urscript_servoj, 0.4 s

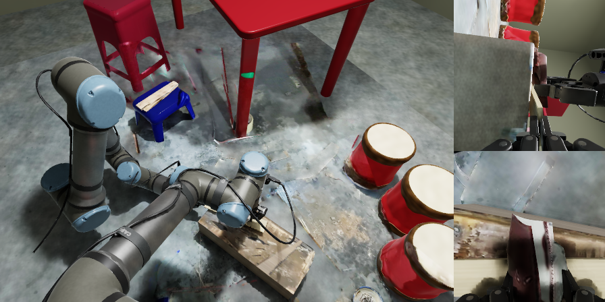R joints -54 -103 -105 -64 91 2, 504 -91 126, -2 -1 -100, 57 -82 -1, 51. L joints -73 -117 -153 -64 -19 -302, 412 26 104, 57 -81 15, 2 20 98, 6. Camera 260 -400 1034, 29 51 -81, 87 -49 0
servoj([-0.9339, -1.8043, -1.8336, -1.1237, 1.5956, 0.0321]) # right
rq_move(107) # right
servoj([-1.2814, -2.0434, -2.6705, -1.1223, -0.3242, -5.2684]) # left
rq_move(238) # left

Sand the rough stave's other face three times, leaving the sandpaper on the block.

servoj([-0.9109, -1.7994, -1.8360, -1.1287, 1.5921, 0.0555]) # right
rq_move(222) # right
servoj([-1.2820, -2.0445, -2.6695, -1.1158, -0.3277, -5.2678]) # left
rq_move(254) # left
